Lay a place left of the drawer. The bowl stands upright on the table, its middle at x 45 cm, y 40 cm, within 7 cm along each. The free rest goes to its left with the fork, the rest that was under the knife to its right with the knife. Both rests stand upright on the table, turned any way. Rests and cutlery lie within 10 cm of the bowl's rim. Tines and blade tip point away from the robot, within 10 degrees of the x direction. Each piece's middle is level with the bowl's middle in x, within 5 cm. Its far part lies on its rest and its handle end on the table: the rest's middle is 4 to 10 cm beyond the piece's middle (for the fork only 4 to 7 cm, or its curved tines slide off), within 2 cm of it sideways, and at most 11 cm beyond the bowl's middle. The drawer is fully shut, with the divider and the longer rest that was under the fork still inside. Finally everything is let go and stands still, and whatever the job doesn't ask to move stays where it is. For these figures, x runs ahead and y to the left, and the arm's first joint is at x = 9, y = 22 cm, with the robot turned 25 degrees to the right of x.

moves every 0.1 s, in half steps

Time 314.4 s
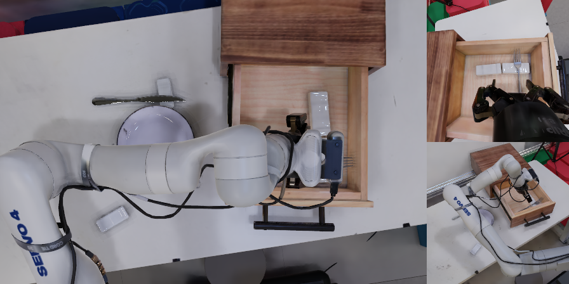C586 R553722261543590510499512401087e435652248

R486484494498498501468
R471466490499498503469
R427464478498492505480
R391474464495486509500
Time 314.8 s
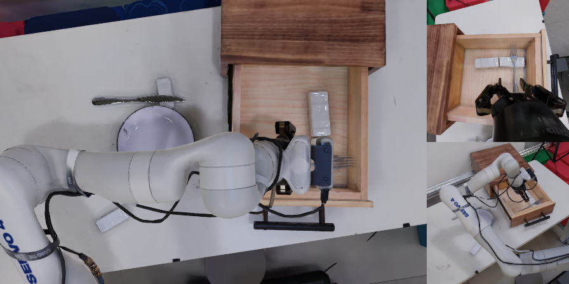C586 R543717257539591510503509400056e429649245

R370482461494482512500
R367482460494482512500
R366486458494484512500
R367486460494482512500
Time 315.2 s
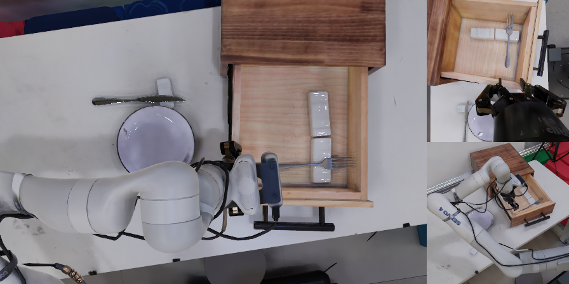C586 R515715247529595509514505401056e413646236

R366486458493482512500
R368486457494482512500
R368488457494482512500
R367488455494482512500
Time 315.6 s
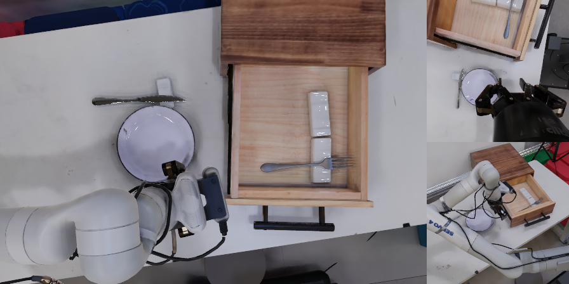C586 R488713238519598507526502404056e398646225

R369492454494482512500
R369496454494484512500e426508425
R374520456493482512500e426520425
R378540459494480512500
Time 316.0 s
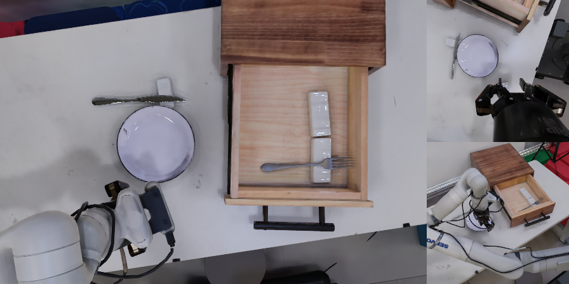C586 R462715228508600504538501407056e384650212

R395570462494482512500
R411590467494484510500
R435578476493488508500e459546456
R455560480495490504500e468530462
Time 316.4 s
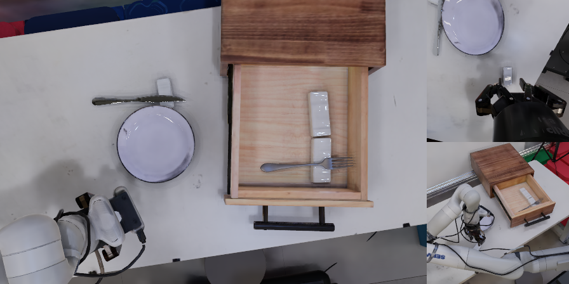C586 R445731222500600500547500412056e374660203

R480528492
R495508498
hold
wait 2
R501514502
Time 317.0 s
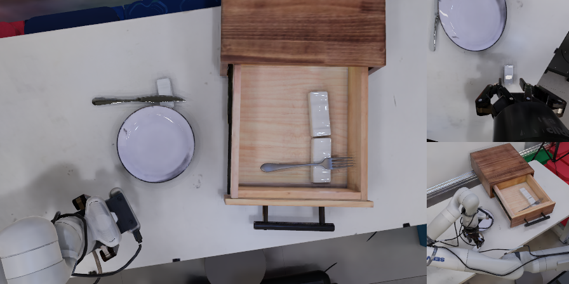C586 R443733222500600501548500412056e372662201

R501528502500498500500
R500546500498496501500
R500556500
R499548498
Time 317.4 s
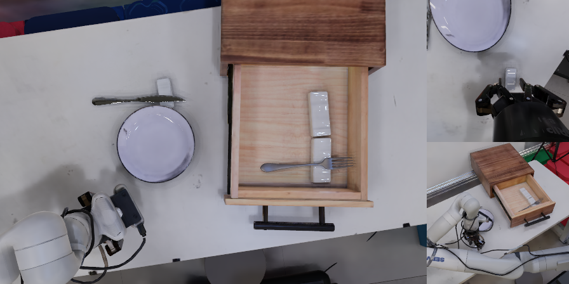C586 R444742223500600501550500413056e371665201

R500534496e495502489
R500524496e495496489
R500514500
R500506500
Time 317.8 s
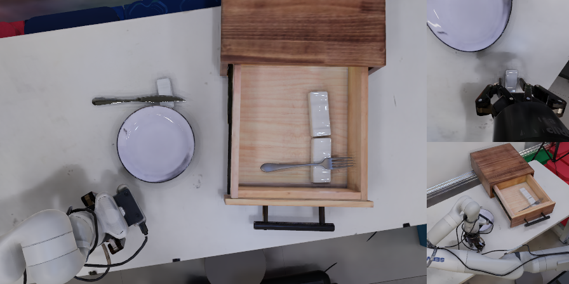C586 R444746222500600500550500413056e371665199

hold
hold
hold
R499502498500498500460
R500500500500498500460
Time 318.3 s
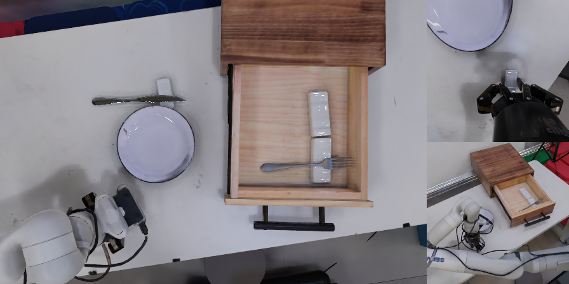C586 R444747222500600500550500414037e371665199

R500500500500500500460
R500500500500500500469
R500500500500500500469
R500500500500500500469
R495478503
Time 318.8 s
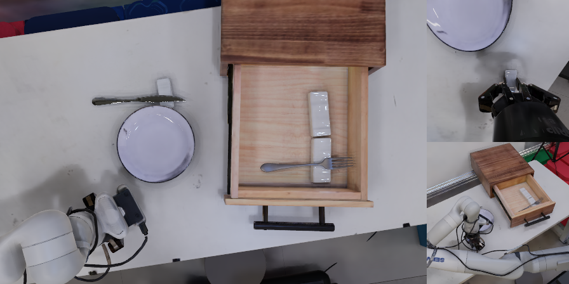C586 R443746222500600500550500413031e370666199

R490458503500502500490
R458456514502512499490
R427464520502518499490
R412480520500516500490
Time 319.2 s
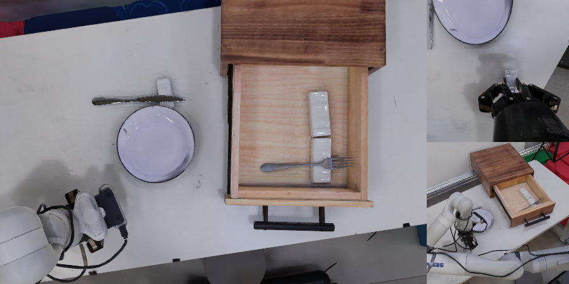C586 R433739225499600500541500409031e368669194

R410490521499516498490
R412498520501516497490
R409500519501516497490e475536443
R409502519499516498490
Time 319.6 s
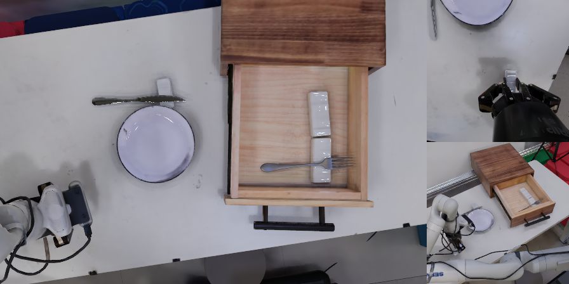C586 R419738227500600499531499405031e363676187

R400500528502520499490e479512434
R387510532504524498490e479524433
R374522534504528498490e478536431
R384536532503528496490e479538433
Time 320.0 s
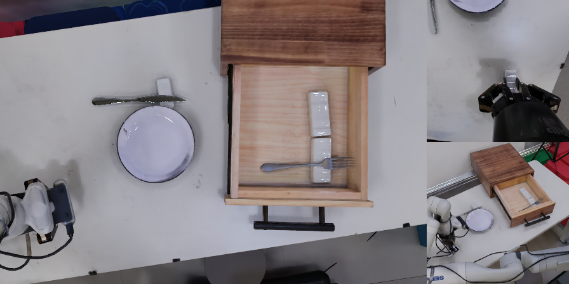C586 R411739229499600499526499403031e362677182

R392548530503526496490e479534430
R408552526503524496490e481512429
R423556524503520496490e484492426
R433550523503518496490e487490435
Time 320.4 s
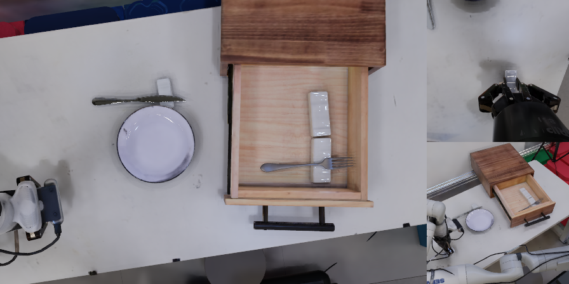C586 R405742231499600499520499402031e360678177

R442542517501514497490e488490443
R449534514502510499490e490496452
R459526511504506498490e492500461
R471516509e495502471
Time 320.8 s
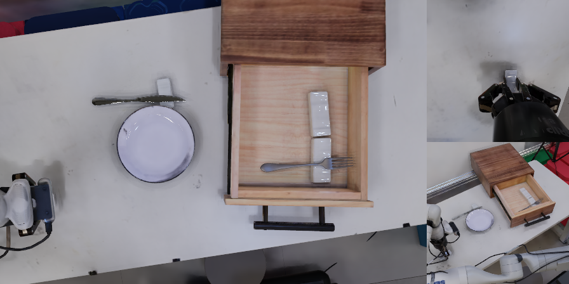C586 R400746232500600499515499401031e360677172

R484506508e497502484
R494498505
hold
hold
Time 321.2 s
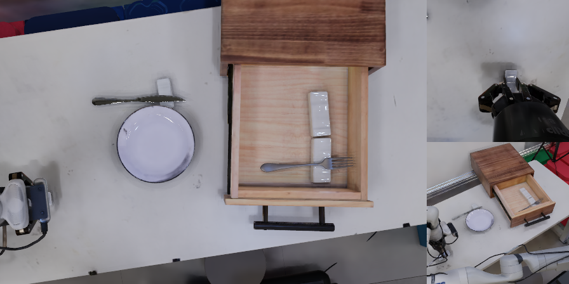C586 R398747233500600500515500401031e359677170

hold
hold
R500498500500500500515
R500498500500500500515
R500500500498500501513
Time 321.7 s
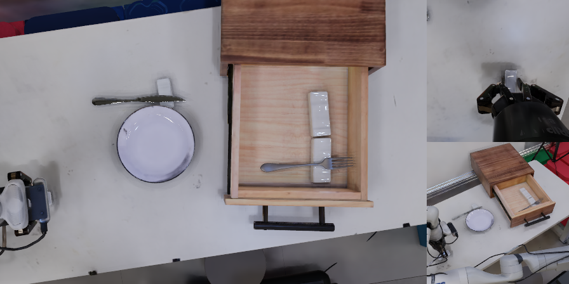C586 R398746233500600501515501401043e359677170

hold
R502504499
hold
hold
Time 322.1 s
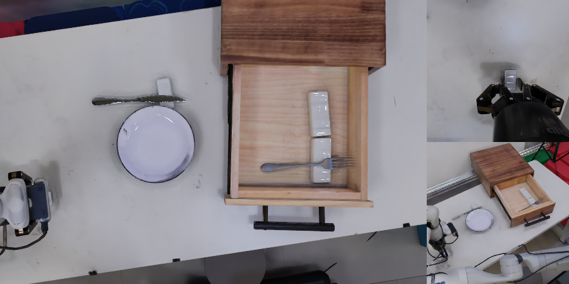C586 R398747233500600500515500401045e359677171

R502486504
R505476506
R511484510e506440495
R513494509497502499500e508410485
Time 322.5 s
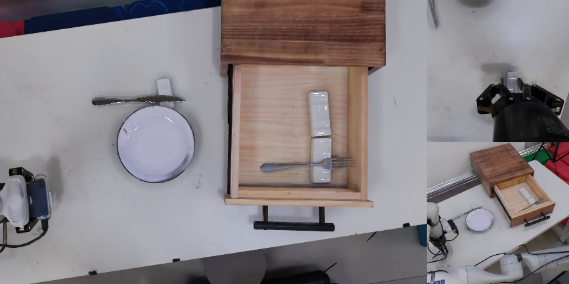C586 R401743235501600501514501401045e360672173

R515488522
R525484534499502503500
R541490547e540392541
R547492555497504504500e550390553
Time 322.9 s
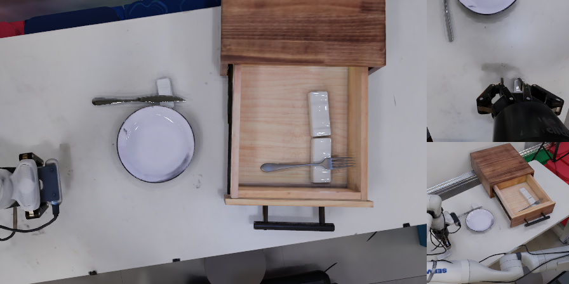C586 R409740244502600502513501401045e366654177

R554490565495504504500
R536496543
R544498550497504504500
R571492579499506503500
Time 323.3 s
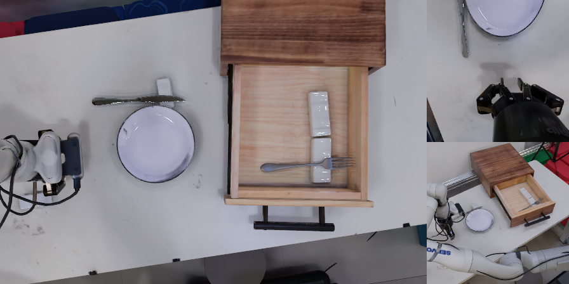C586 R420738257502600501511501401045e377638190

R588488600499506503500
R589490601497506504500
R589492601497508504500
R589494597497508504500e604484605
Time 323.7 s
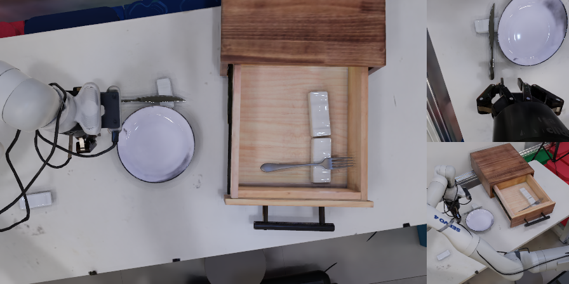C586 R438734279501600501506501400045e397628210

R590494594497506504500e603496599
R570498571496506502500
R552502548
R523504520
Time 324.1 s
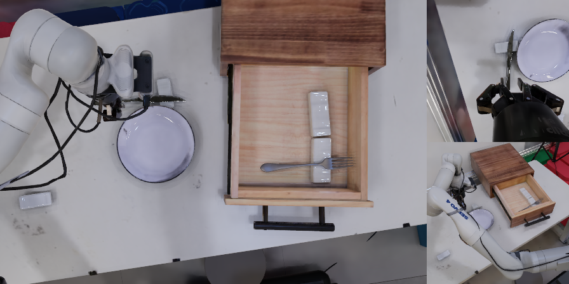C586 R450733293501600500503500400045e412628224

R509502505
hold
hold
hold
hold
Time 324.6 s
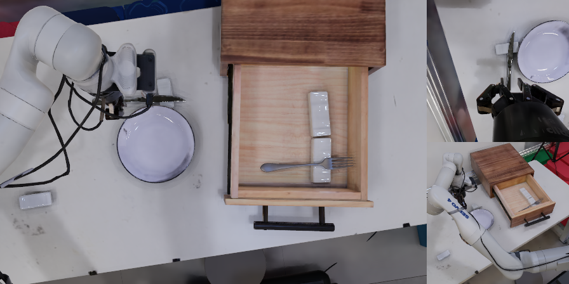C586 R451733293500600500503500400045e413628225

R501516497500500500488
R499530498500500500488
R498548496500500500493
R496556497
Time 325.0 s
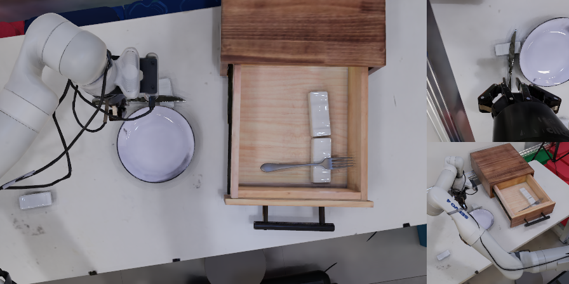C586 R451740293500600500503500400034e412630226

R496548497
R497536499
R499524498
R499518498
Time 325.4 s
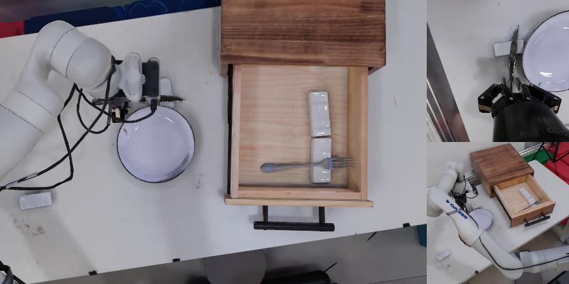C586 R451746293500600500503500400034e411632227

R499510498
R499504498
hold
hold
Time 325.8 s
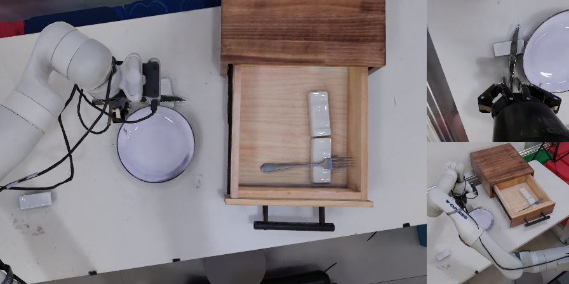C586 R451747293500600500503500400034e411633227

R499502498500502500465
R499502498500502500465
R500500500500500500480
R500500500500500500490
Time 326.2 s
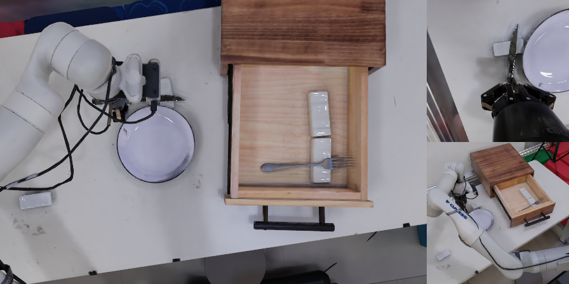C586 R451747293500600500503500400010e411633227

R500500500500500500490
R500500500500500500490
R494482510
R488464517
R473452482500484500490
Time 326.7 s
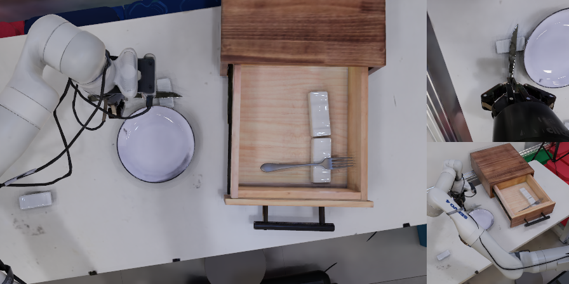C586 R449743293500600500505500400010e410632226

R462450440500470500490
R453462425502464499490
R470480457502476499490
R471486454502472499490
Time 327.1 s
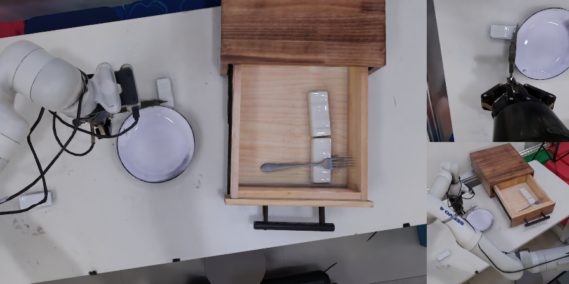C586 R442737281500600500527500404010e401628215

R464490440500462500490
R470492452502474499490
R469492450502472499490e452508452
R463494438502460499490e444512440
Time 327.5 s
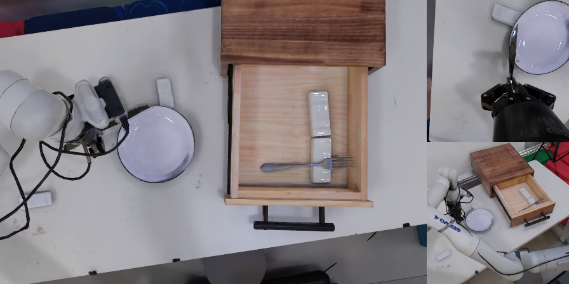C586 R435736270500600500550500413010e394627206

R468496449499472498490
R468496447501470497490
R477496462502478499490
R472496451502474499490
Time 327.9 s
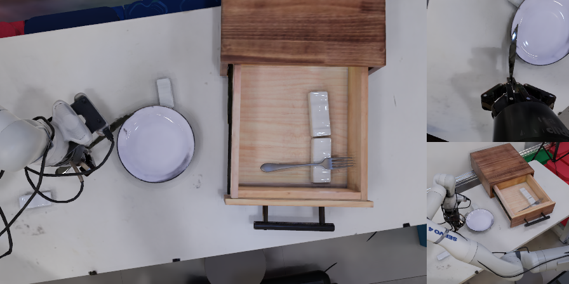C586 R429736260500600500566500425010e385629196

R480496463500476500490
R472496451500472500490
R478498464502478499490
R472498451502474499490
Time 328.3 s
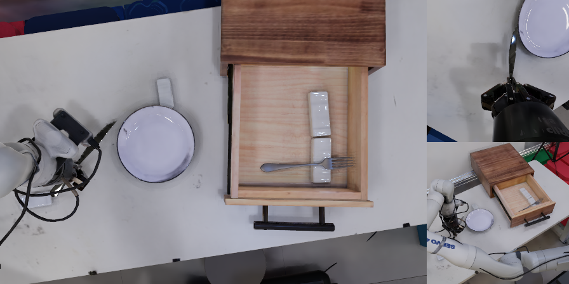C586 R424736251500600500580500440010e380631187

R477498462502476499490
R471496450502472499490
R477496462502476499490
R471496450502472499490e464538449
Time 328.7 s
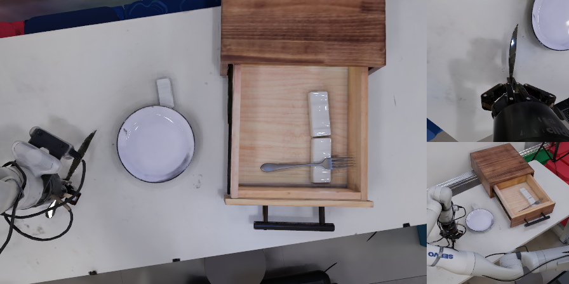C586 R418736241500600500590500457010e374635177

R459496429502456499490
R456498419501454497490
R473494453504470498490
R472494451504470498490
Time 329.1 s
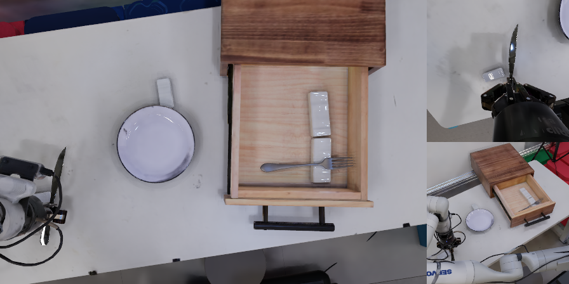C586 R410736228500600500599500483010e367643163

R458502427502456499490
R449506413502448499490
R460516435503460501490
R469526455503474501490e498514428
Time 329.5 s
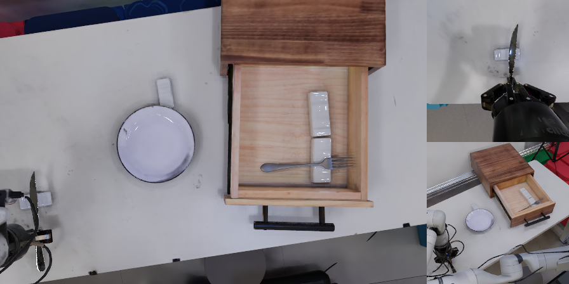C586 R402740213500600499599500512010e365647147

R487516482504490498490
R496502497
hold
hold
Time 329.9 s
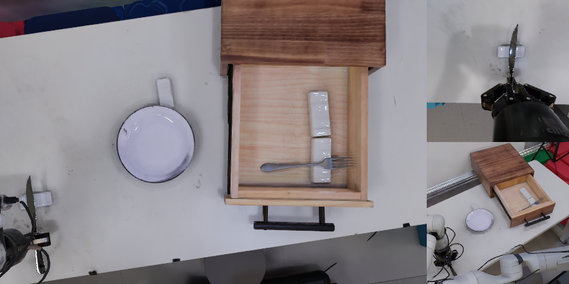C586 R401741212501600500599499515010e364649143

hold
R500508500
R498520501
R500524500
R503522501
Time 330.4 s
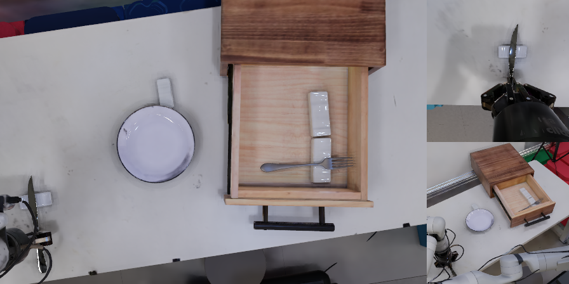C586 R401745212500600500599500515010e364650143

R501518502
R501514502
R501508502
hold
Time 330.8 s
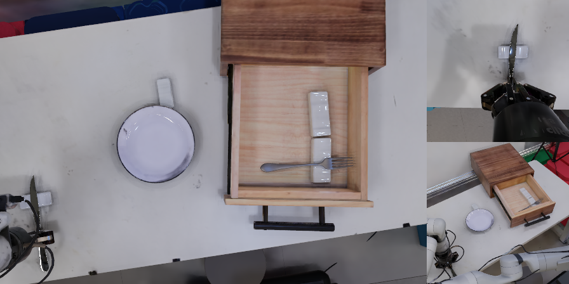C586 R401747212500600501599500515010e363651143

hold
hold
R502500499500500500520
R502500499500500500520
R500500500500500500515
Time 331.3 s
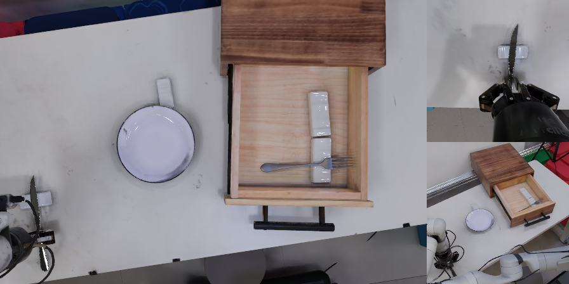C586 R401747212500600501599500515027e363651143

hold
hold
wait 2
R504478505501500497500
R507456510499500494500
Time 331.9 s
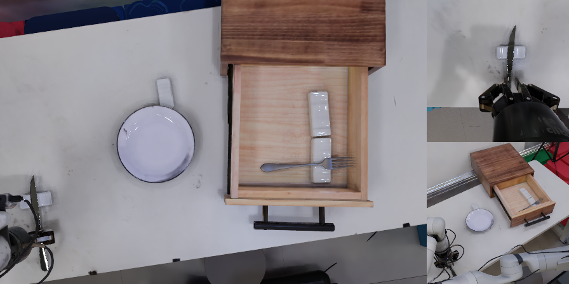C586 R402744213502600501599498514028e363652144

R535452545503500479500
R564458578506500462500
R584474600506500453500
R591488605506500453500e482560573
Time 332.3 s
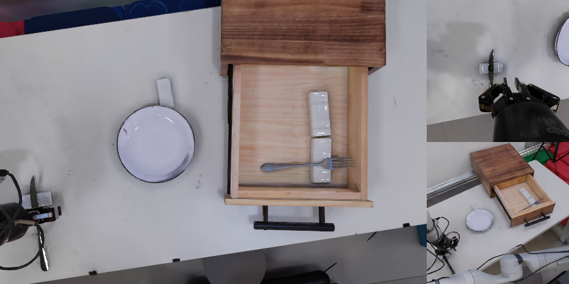C586 R415735230528596505595471514028e361658153

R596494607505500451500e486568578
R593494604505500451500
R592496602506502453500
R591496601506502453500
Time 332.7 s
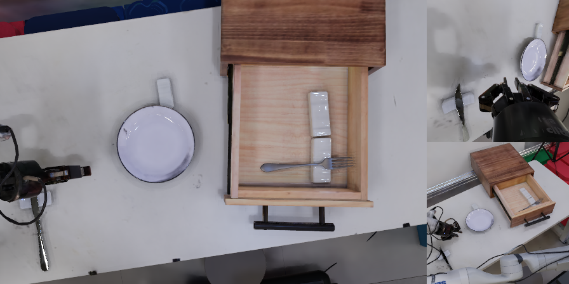C586 R432733252559580510579440512028e359674168

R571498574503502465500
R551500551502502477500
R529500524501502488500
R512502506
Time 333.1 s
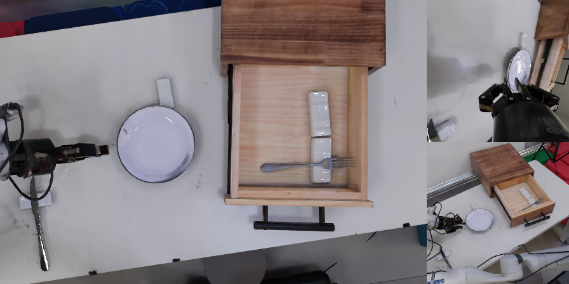C586 R441733261570571511570429510028e360687177

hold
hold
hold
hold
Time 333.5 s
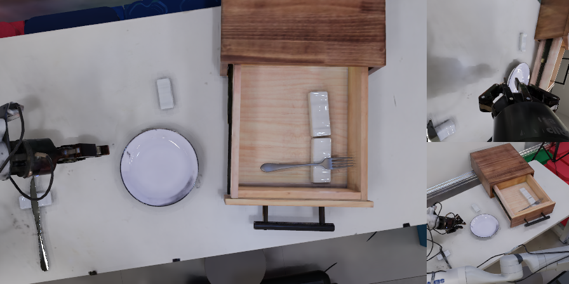C586 R441733261570571511570429510028e360687177

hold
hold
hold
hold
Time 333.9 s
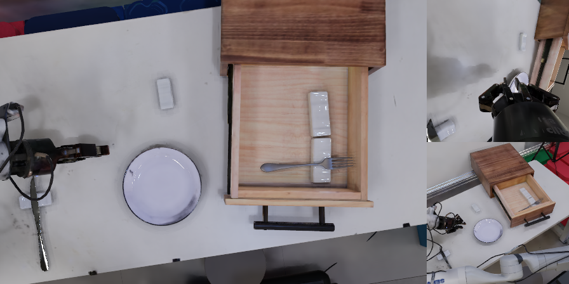C586 R441733261570571511570429510028e360687177

hold
hold
R502500481
R505500460
R502506430
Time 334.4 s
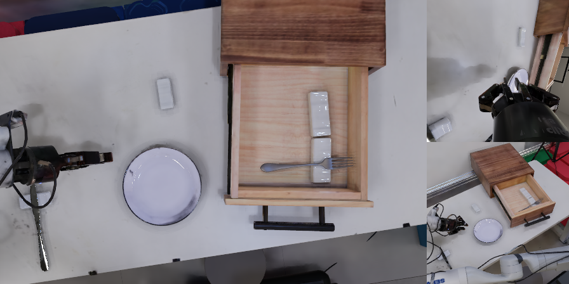C586 R444733255571570510569428509028e359678170

R506506415
R519514415
R531526425e510430424
R532528456e507460463
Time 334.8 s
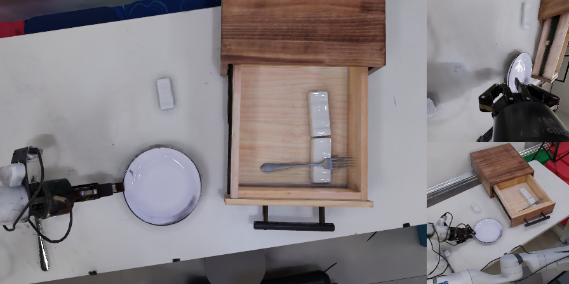C586 R450737240570570510570429510028e360663155

R523528484
R520522499
R515518499
R508510498
